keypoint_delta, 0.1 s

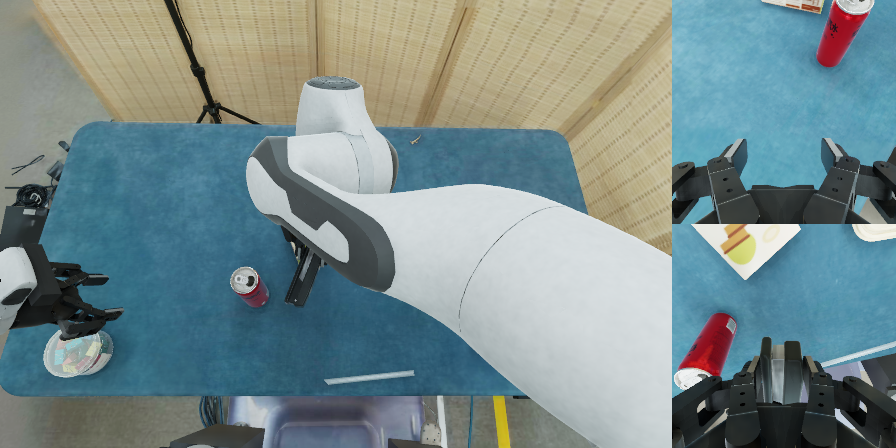R -29 642 219, -10 92 -39, 95 -2 -30, 36. L -398 651 139, 39 89 26, 58 -2 -81, 64. Camera 840, 2 92 40, 100 -2 0

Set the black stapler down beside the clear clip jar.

R465481513519496490449498508 L527493509489505509490502498
